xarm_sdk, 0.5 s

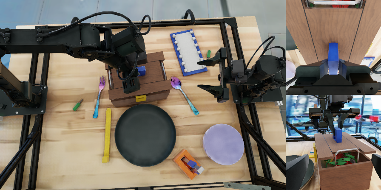R 20 -216 190, 11 99 -2, 99 -11 0, 80. L 51 7 173, 5 -46 -89, 99 13 -1, 18. Camera -201 -3 748, 27 -1 -96, -5 -100 0
right.set_servo_cartesian([19.7, -215.7, 190.0, -168.6, -88.8, 72.1])
right.set_gripper_position(850)
left.set_servo_cartesian([51.2, 6.9, 172.7, -179.3, 27.4, 97.9])
left.set_gripper_position(191)

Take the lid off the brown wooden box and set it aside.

right.set_servo_cartesian([19.8, -215.7, 189.9, -169.2, -88.8, 72.7])
left.set_servo_cartesian([90.0, 61.1, 217.5, -179.3, 27.6, 96.8])
left.set_gripper_position(0)
